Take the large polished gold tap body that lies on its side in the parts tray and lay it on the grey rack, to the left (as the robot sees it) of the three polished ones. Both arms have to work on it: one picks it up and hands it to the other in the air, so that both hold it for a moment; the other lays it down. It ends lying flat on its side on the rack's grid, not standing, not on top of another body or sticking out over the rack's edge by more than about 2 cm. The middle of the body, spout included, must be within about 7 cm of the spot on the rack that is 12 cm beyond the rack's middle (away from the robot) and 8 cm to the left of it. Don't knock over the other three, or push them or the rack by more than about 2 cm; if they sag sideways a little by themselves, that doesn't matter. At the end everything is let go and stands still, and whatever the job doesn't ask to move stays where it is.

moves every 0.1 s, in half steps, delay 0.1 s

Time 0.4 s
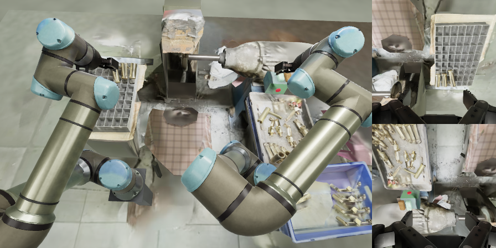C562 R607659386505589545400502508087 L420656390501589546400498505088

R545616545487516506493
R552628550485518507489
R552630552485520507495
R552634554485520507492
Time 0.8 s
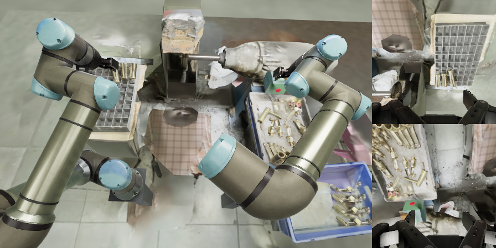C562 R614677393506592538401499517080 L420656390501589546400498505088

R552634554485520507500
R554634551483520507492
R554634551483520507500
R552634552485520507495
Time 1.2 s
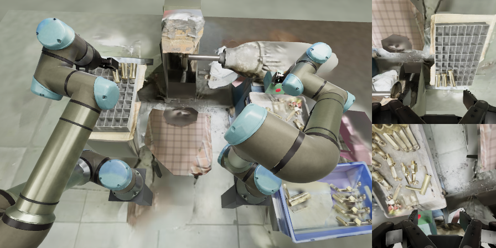C562 R624702403506596528405497530072 L420656390501589546400498505088

R552632554485520505500
R552634552485520505500
R552634552485520505500
R547638546485520507500
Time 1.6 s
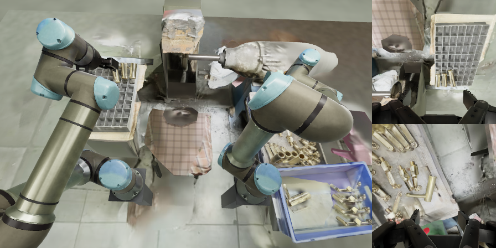C562 R635729414505599516410497544067 L420656390501589546400498505088

R540640542485520507500
R532644533485520507500
R527646528485520507500
R520640519487516506500
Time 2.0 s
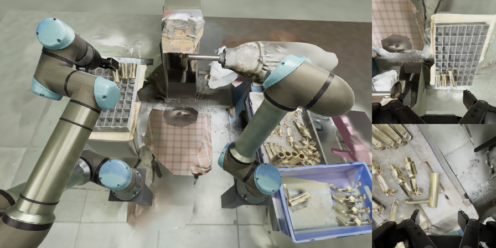C562 R642755421502600506417498555067 L420656390501589546400498505088

R515632514489514504500
R508610509494508501500
R505594505
R502566502
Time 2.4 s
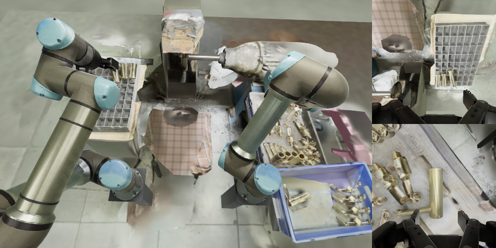C562 R644778423500600500421500562067 L420656390501589546400498505088

R500550500
R500524500
R500510500
hold
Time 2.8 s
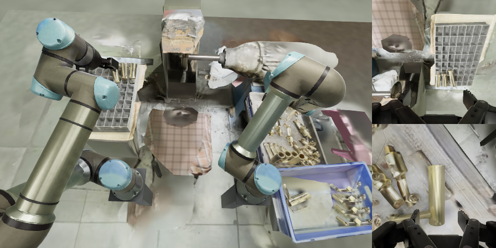C562 R644786423500600500421500562067 L420656390501589546400498505088

hold
R497514496500498500485
R494528491500498500485
R494548487500498500486
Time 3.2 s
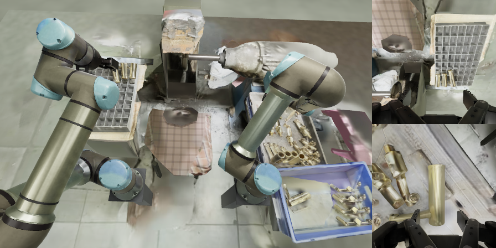C562 R644787423500600500421500561058 L420656390501589546400498505088

R494558487
R496558491
R497550494
R500534498
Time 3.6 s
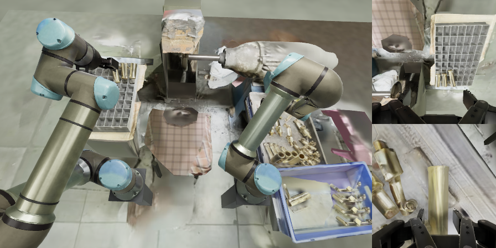C562 R643797421500600500421500561051 L420656390501589546400498505088

R502522500
R502510500500500500460
R500506500500500500460
R500502500500500500460
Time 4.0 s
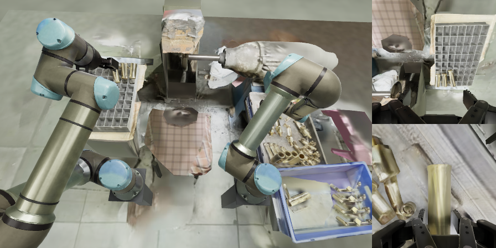C562 R643801421500600500421500561048 L420656390501589546400498505088

R500502500500500500463
R500502500500500500463
R500502500500500500463
R500486500 L507508503502504500500
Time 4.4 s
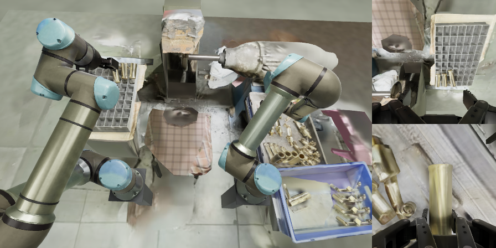C562 R643801421500600500421500561038 L420656390501589546400498505088

R500470500 L513516504502508498500
R500440500 L523530506504514497500
R500424500 L528536509505516495500
R496398501 L539548511507522495500
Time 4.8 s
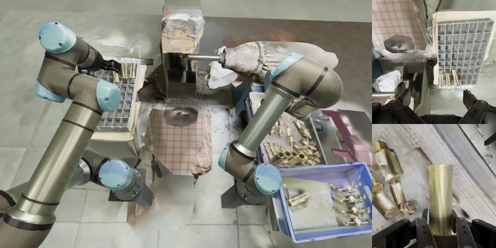C562 R643796421500600500421500561038 L422658391504588547400499509088

R492384501 L545554514509524492500
R474362501 L552564515509528492495
R459354499500504500490 L554568517511530492495
R426362497500510500490 L556570516511532492494
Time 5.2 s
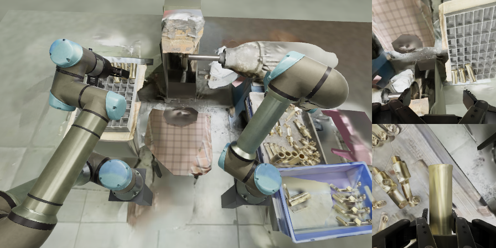C562 R641773421500600500421500561038 L431669394517584551404503527085

R408376498500518500490 L556570516511532492500
R377404496500520500490 L556570516509532492500
R365422496500522500490 L556572516509532492500
R351454494500520500490 L554572517508532490500
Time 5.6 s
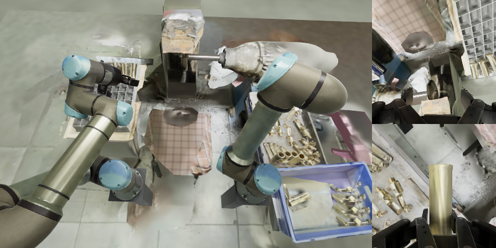C562 R622751421500600500428500569038 L442682397532580552411505546082

R349468495500522500490 L554572517510532490500
R344482494500520500490 L554570517511530492494
R343484496500520500490 L556570516511530492494
R343488496502520500490 L558568516509532492493
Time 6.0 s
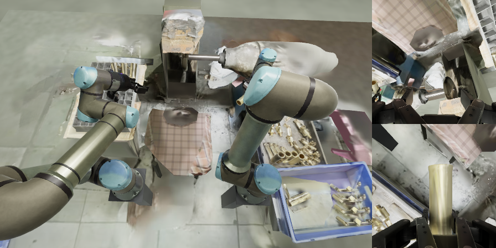C562 R594746420500600500438500578038 L452695400546574549423506563079

R342488494502522500490 L558570516509532492500
R342488494500522500490 L560568516511532492500
R343488496500520500490 L560566518511530492500
R343488498500520500490 L562564517511532492500
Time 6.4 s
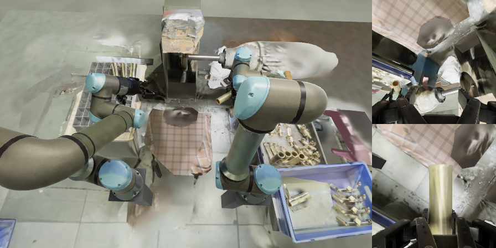C562 R565744419500600500449500586038 L463707404559568543438505578074

R342490494500520500490 L562564517509532492500
R342488494500522500490 L566560518510532490495
R342490494500522500490 L567558520510532490495
R359490495500520500490 L562552519509530492494
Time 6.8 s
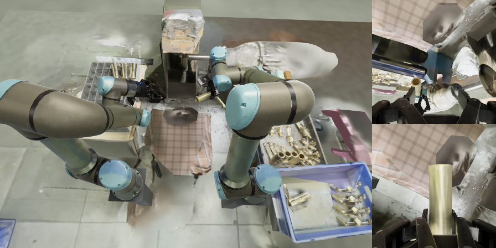C562 R536742418500600500461500592038 L474719407571562534455503589072

R373492496500516500490 L558548518509528494500
R400492498500510500490 L549538513505518495500
R414494497 L543532511504510497500
R443496498 L530522509
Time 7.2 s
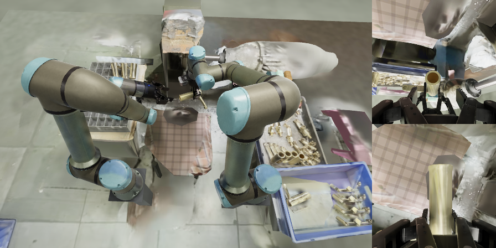C562 R514741417500600500470500595038 L485727410578558525469500595068

R457498498 L522516508
R480498500 L511508506
R490498500 L505502503
hold
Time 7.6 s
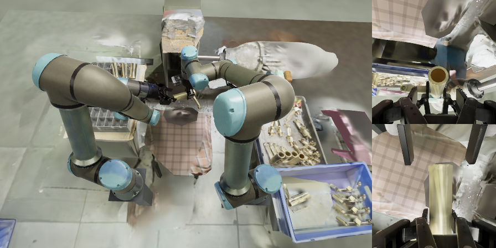C562 R507740417500600500470500595038 L488730411578558525470500595068

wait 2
L513510506
L528520509
L548536516
L557542520500498500500
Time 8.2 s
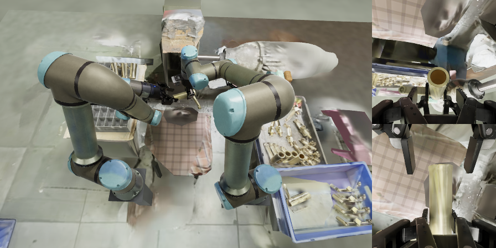C562 R507740417500600500470500595038 L490732412578557525470500595068

L555540521
L546534516
L528520509
L517514505
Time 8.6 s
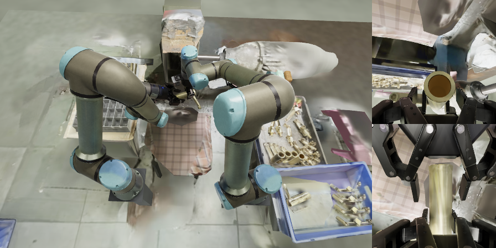C562 R507740417500600500470500595038 L500738415578557525469500595068

L507504503500498500460
L504504501500498500460
L502500502500500500460
L500502498500500500460
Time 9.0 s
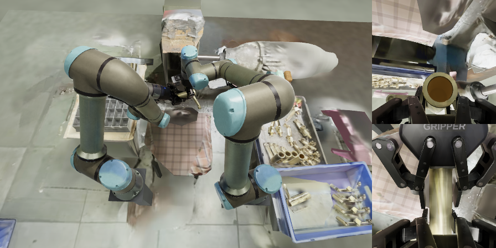C562 R507740417500600500470500595038 L502740416578557526468500595044

L498502500500500500462
L498500500500500500462
L500500500500500500462
hold
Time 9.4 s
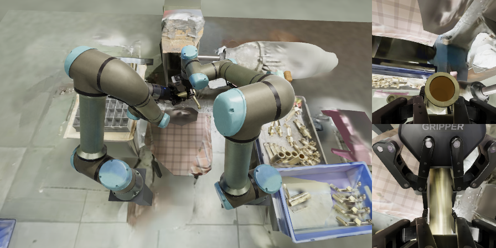C562 R507740417500600500470500595038 L502740416578557526469500595039

hold
hold
hold
R502500500500500500523
R502500500500500500523
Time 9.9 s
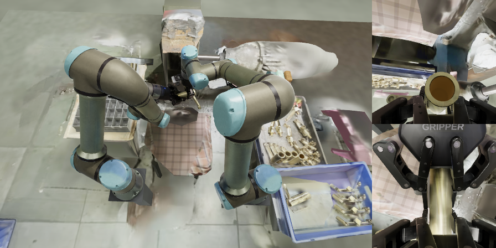C562 R507740417500600500470500595038 L502740416578557526469500595039

R502496500500500500523
R500494500500500500515
R500470500 L498500500
R500450502 L496500501
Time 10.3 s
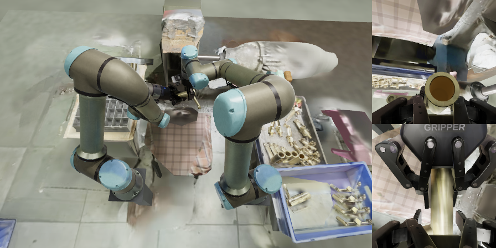C562 R507740417500600500470500595060 L502740416578557526468500595039

R505420503 L481500507
R509408503 L468500512
R535406512 L443498522
R556418518 L430496527
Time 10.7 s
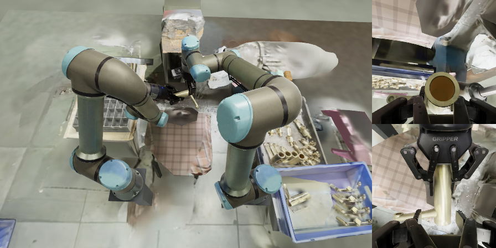C562 R508728417500600500470500595060 L499741417578558526469500595039

R572446526 L406494539500490500490
R567466524 L392494544500482500490
R554484519 L371494552502468500490
R541488513 L358494556502464500490
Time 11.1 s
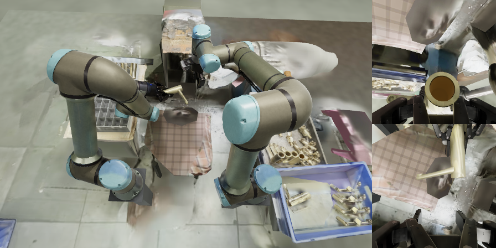C562 R520716421500600500470500595060 L480740424575558531461501592039

R521494506 L348496558502458500490
R511498504 L348498558500460500490
R502500500 L348498560500458500490
L348496560500460500490
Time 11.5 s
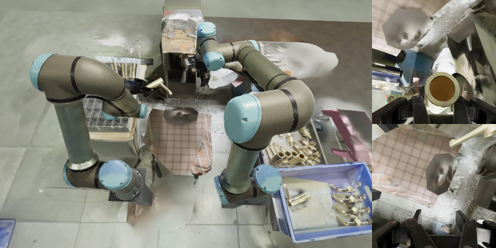C562 R524715422500600500470500595060 L453740434565557550439500579039

L348498558500458500490
L348496558500460500490
L348496558500458500490
L346496558500460500490
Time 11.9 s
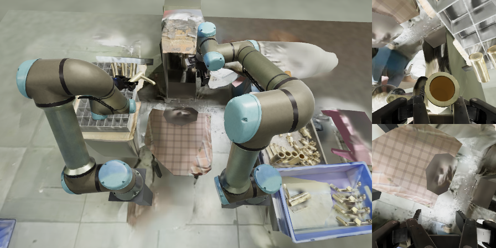C562 R524715422500600500470500595060 L425739445550558565421500561039

L348498558500458500490
L346498558500460500490
L348498558500460500490
L346498556500460500490
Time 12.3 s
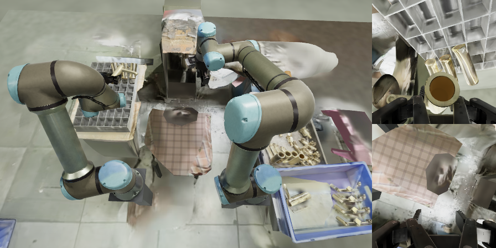C562 R524715422500600500470500595060 L397739456531558575408500538039

L346498556500458500490
L346500556500458500490
L351520555500464500490
L355540553500470500490
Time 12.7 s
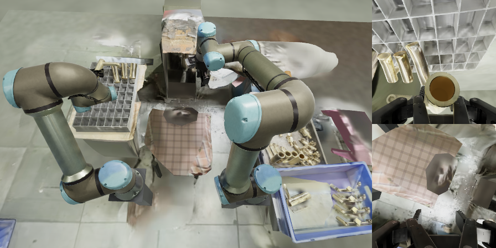C562 R524715422500600500470500595060 L368739466511558581401500513039

L384576541500484500490
L410596532502494500490
L453606519
L470596512
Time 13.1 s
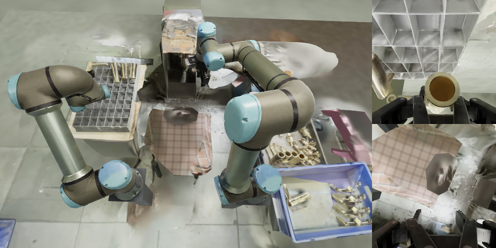C562 R524715422500600500470500595060 L349754473503558582400501503039

L489578504
L492562501
L498538500
L498524502
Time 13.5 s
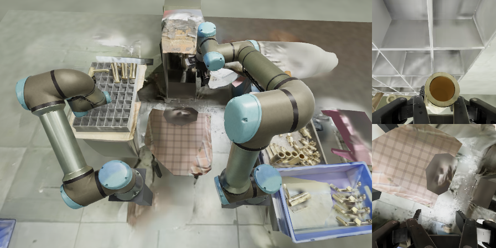C562 R524715422500600500470500595060 L346768474503557582400501503039

L498508502
hold
hold
hold
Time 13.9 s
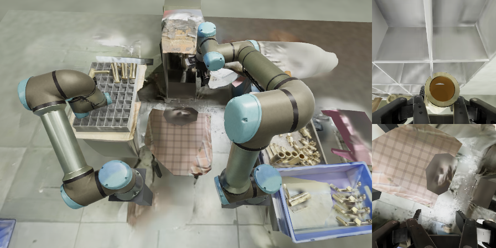C562 R524715422500600500470500595060 L346770474503557582400501503039

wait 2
L498496500500500502522
L498496500500500502522
L500496500500500500522
L502498500498500500515
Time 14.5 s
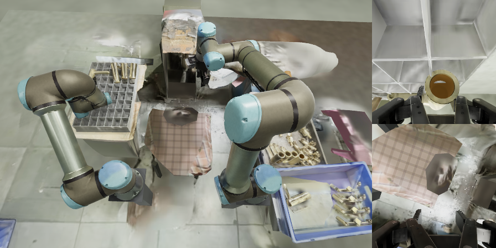C562 R524715422500600500470500595060 L346770474503557582400500503052

L501492494
L500484490
L500466480
L499456474
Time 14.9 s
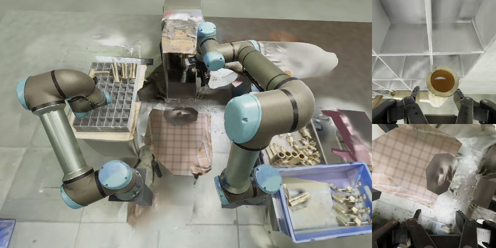C562 R524715422500600500470500595060 L346767473503558582400500503061

L498438464
L499428460
L497428460
L498438464
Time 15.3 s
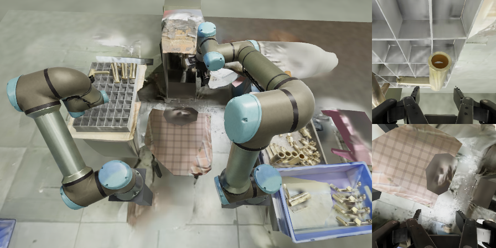C562 R524715422500600500470500595060 L346756467503558582400500503061

L497458474
L500466480
L500484490
L501494494
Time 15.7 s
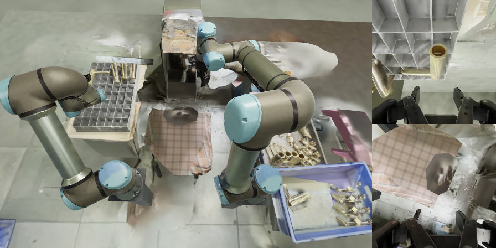C562 R524715422500600500470500595060 L346748462502557582400500503061

hold
hold
hold
hold
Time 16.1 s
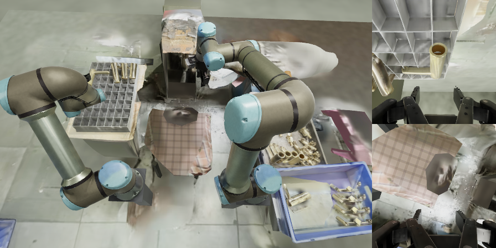C562 R524715422500600500470500595060 L346747462502557582400500503061

hold
hold
hold
hold
